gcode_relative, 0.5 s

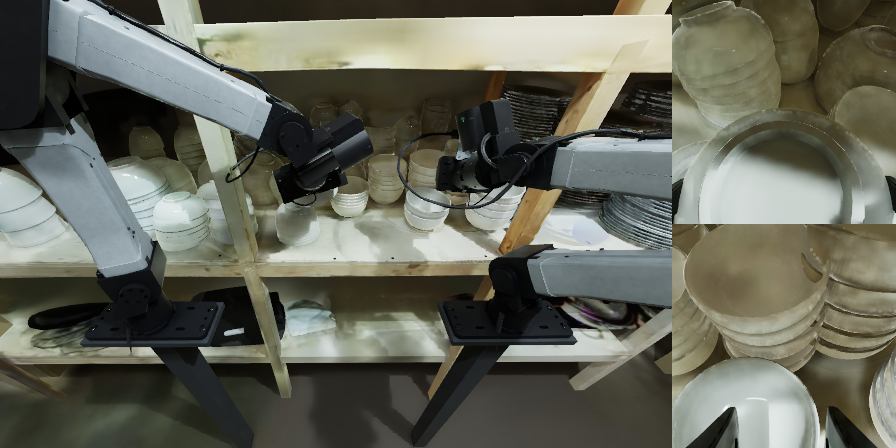R 265 -269 159, 86 -11 -50, -12 -99 -1, 39. L 249 45 160, 84 7 -54, 22 -95 22, 87. Camera -256 -4 427, 79 -1 -61, -1 -100 1

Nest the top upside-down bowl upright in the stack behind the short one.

T1 G91 G1 X-19.5 Y40.7 Z18.5 A20.5 B-1.6 C3.5 S40.2
T2 G91 G1 X-14.5 Y-31.8 Z-1.8 A-20.6 B-1.1 C-0.8 S60.1
